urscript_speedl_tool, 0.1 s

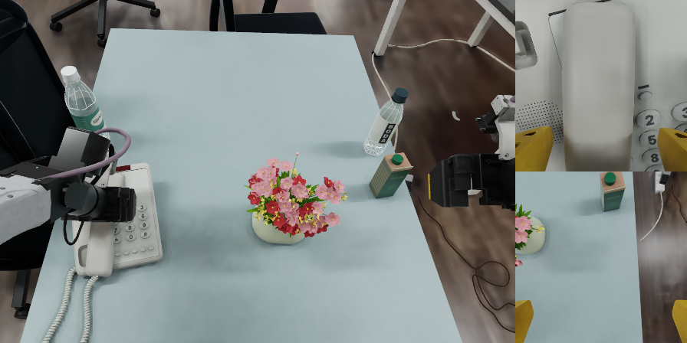R 336 414 291, -1 88 47, 100 0 2, 94. L -249 652 378, -2 90 43, 100 1 4, 68. Camera 737, 6 81 59, 100 -7 0

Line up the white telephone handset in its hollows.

speedl(in_tool([0.000, 0.000, 0.000, 0.00, 0.00, 0.00]), a=5) # right
rq_move(0) # right
speedl(in_tool([0.000, 0.000, 0.000, 0.00, 0.00, 0.00]), a=5) # left
rq_move(72) # left
